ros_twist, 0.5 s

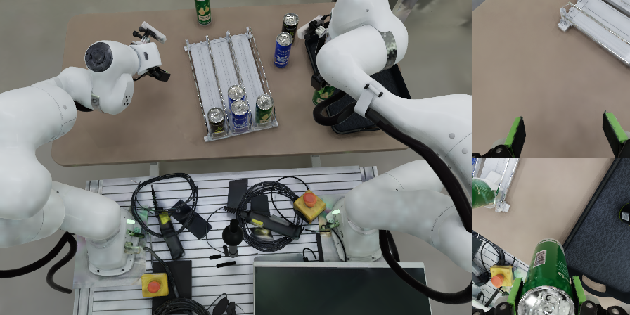R 314 -278 227, -1 0 -100, 61 -79 -1, 53. L 475 236 100, 46 -17 -87, -54 -83 -12, 83. Camera -203 -13 1120, 33 0 -94, -5 -100 -1

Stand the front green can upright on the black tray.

right_twist: {linear: {x: 0.048, y: -0.129, z: -0.055}, angular: {x: 0.00, y: 0.00, z: 0.00}}
right_gripper: {position: 0.013}
left_twist: {linear: {x: 0.000, y: 0.000, z: 0.000}, angular: {x: 0.00, y: 0.00, z: 0.00}}
left_gripper: {position: 0.083}
